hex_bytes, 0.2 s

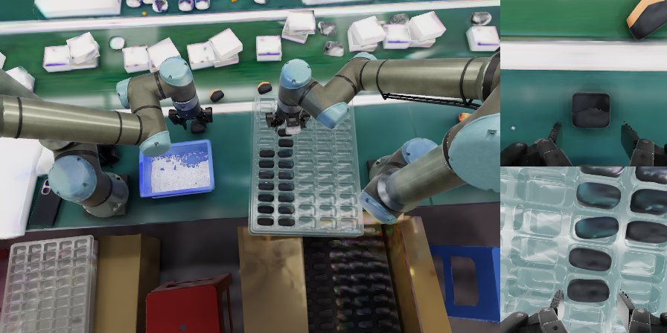R 106 957 462, 0 100 0, -100 0 -9, 60. L -204 970 480, 0 100 0, 100 0 6, 67. Camera 1022, -1 95 32, 100 1 0

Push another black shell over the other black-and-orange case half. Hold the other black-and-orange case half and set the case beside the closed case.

8037F480A8008008004F08017F97E58008008003BE
